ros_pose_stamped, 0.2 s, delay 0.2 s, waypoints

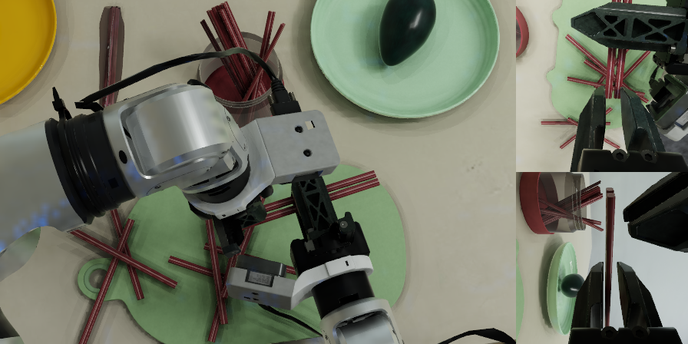R 304 -46 106, 96 29 -1, 1 1 100, 11. L 266 -2 122, 5 -21 -98, -95 -30 2, 14. Camera 26 -20 833, 36 2 -93, 0 -100 -2
right_pose: {position: {x: 0.3038, y: -0.0464, z: 0.1059}, orientation: {x: 0.422, y: 0.571, z: 0.564, w: 0.421}}
right_gripper: {position: 0.0114}
left_pose: {position: {x: 0.2656, y: -0.0018, z: 0.1215}, orientation: {x: 0.802, y: -0.588, z: 0.081, w: 0.070}}
left_gripper: {position: 0.0139}

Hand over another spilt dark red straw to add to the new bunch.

right_pose: {position: {x: 0.3036, y: -0.0467, z: 0.1051}, orientation: {x: 0.423, y: 0.571, z: 0.564, w: 0.420}}
right_gripper: {position: 0.0000}
left_pose: {position: {x: 0.2659, y: 0.0544, z: 0.1365}, orientation: {x: 0.779, y: -0.617, z: 0.081, w: 0.076}}
left_gripper: {position: 0.0131}
